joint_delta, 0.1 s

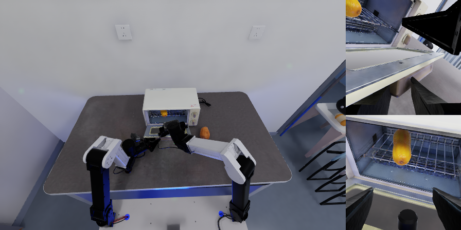R joints 42 107 70 13 25 10, 446 3 148, 87 24 -43, 27 -96 1, 75. L joints -14 120 35 80 42 -26, 384 80 88, 54 -84 -8, -71 -50 49, 24. Camera -83 3 848, 66 -2 -75, -4 -100 0

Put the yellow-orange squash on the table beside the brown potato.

R475593581545473476501 L500499500498500500494
